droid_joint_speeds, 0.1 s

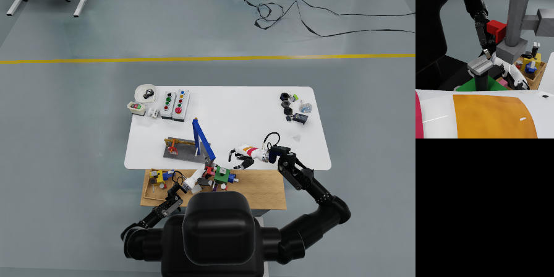R joints 42 -48 51 105 -61 38 -13, 336 -95 255, -48 77 -42, 85 53 0, 32, tips -71 110 181, -80 171 201, -69 120 144, -87 119 134, -108 124 126. L joints -6 11 -43 -86 89 7 -21, 307 -38 159, -27 -95 17, 96 -27 4, 63, tips -1 128 174, 1 211 182, 17 144 132, 32 153 122, 53 161 116. Camera -15 8 1237, 44 1 -90, 1 -100 -1

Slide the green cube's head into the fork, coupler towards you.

[0.00, 0.00, 0.00, 0.00, 0.00, 0.00, 0.00, 0.60, 0.000, 0.000, 0.000, 0.000, 0.000, 0.000, 0.000, 0.000, 0.000, 0.000, 0.000, 0.000, 0.000, 0.000, 0.000, 0.15, 0.10, -0.01, -0.05, 0.07, 0.12, -0.21, 0.49, 0.000, 0.000, 0.000, 0.000, 0.000, 0.000, 0.000, 0.000, 0.000, 0.000, 0.000, 0.000, 0.000, 0.000, 0.000]
